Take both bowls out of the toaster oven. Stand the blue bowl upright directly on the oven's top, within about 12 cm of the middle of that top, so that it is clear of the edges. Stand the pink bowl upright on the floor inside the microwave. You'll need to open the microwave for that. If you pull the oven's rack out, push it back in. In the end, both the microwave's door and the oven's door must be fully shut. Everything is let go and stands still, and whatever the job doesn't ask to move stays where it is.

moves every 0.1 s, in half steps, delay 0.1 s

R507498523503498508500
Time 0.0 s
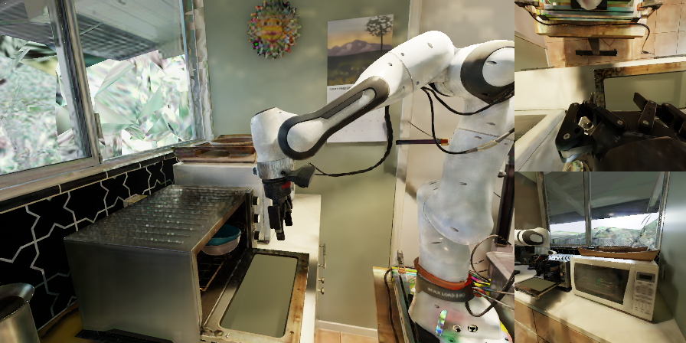C512 R523585424515599495467500406089e625480407

R516498545506496517500
R533494592509494534487
R553486633515490549487
R571480662518488559480
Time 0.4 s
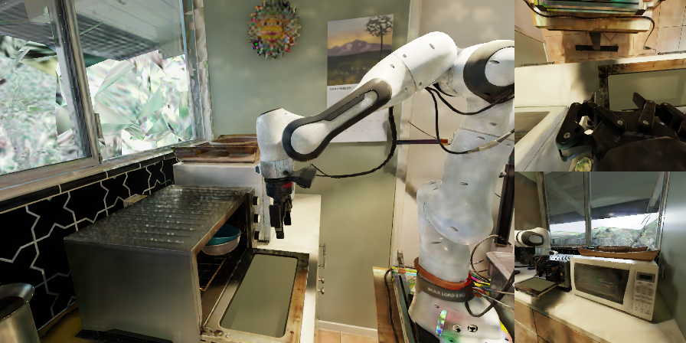C512 R523586431507600497467499405082e629480407

R582476670521488566491
R587476666521494562482
R584478662522500558491
R576480659521510548486
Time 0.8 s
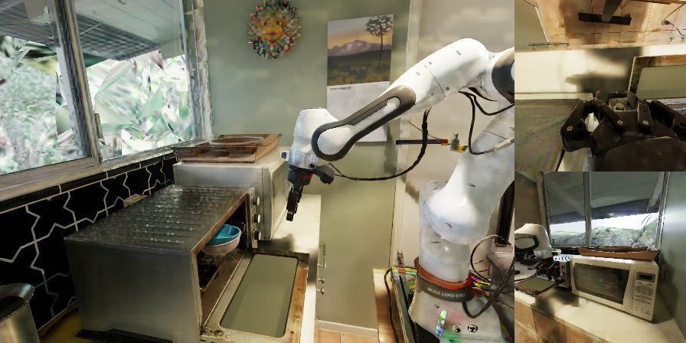C512 R531584458477597505470498405062e646483403

R570480660521518539494
R563482665518530529492
R558482670515540522500
R553484676512552514493
